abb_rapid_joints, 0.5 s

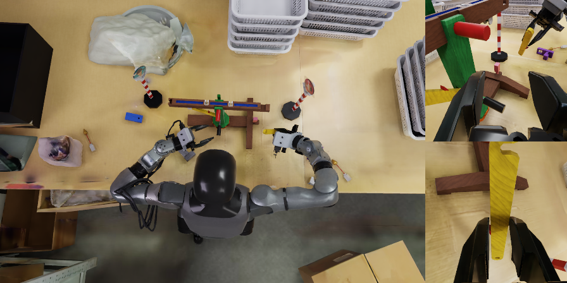R joints -88 -100 109 -4 41 -29 28, 274 -198 136, 43 59 -68, 89 -16 43, 17. L joints -6 72 -10 -39 -59 3 -23, 233 51 198, 45 -89 -11, -89 -45 -3, 42. Camera -48 9 1340, 21 2 -98, 10 -100 0
T_ROB_R: MoveAbsJ [-88.2,-100.5,109.1,-3.9,40.7,-29.2,27.9], vmax, fine, tool0;
T_ROB_R: g_MoveTo 17.3;
T_ROB_L: MoveAbsJ [-6.0,71.9,-9.9,-38.9,-58.7,3.5,-22.8], vmax, fine, tool0;
T_ROB_L: g_MoveTo 41.6;

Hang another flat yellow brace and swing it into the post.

T_ROB_R: MoveAbsJ [-89.8,-103.4,109.1,-39.2,64.1,-5.2,-8.0], vmax, fine, tool0;
T_ROB_R: g_MoveTo 0.0;
T_ROB_L: MoveAbsJ [-9.0,76.9,-6.9,-36.5,-59.8,4.4,-30.3], vmax, fine, tool0;
T_ROB_L: g_MoveTo 42.5;
